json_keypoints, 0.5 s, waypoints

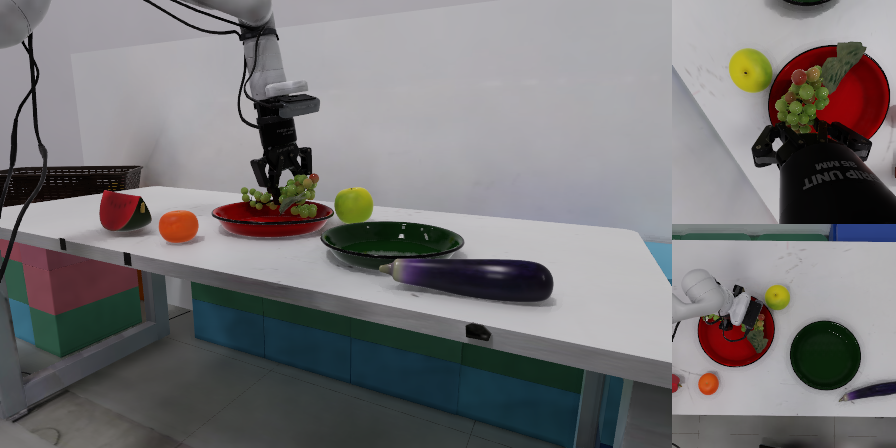R 564 169 55, 17 -1 -99, -98 -10 -17, 56. Camera 99 -639 203, 57 79 -22, 81 -59 0
{"arm": {"points": [543.8, 170.7, 173.4, 601.2, 172.8, 61.3, 526.6, 165.5, 48.8]}}

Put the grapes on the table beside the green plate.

{"arm": {"points": [525.9, 149.3, 214.0, 564.9, 149.1, 99.0, 529.7, 145.6, 92.7]}}
